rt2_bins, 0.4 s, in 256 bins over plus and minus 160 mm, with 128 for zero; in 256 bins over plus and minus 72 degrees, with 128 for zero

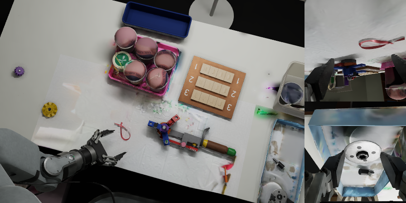R 218 -374 42, 50 -1 -87, 1 100 0, 53. L 259 189 40, 54 -54 -64, 71 71 0, 79. Camera 142 42 1317, 22 6 -97, 26 -97 0

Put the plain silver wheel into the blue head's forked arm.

0 141 183 166 127 132 147 224 128 128 128 128 128 128 51
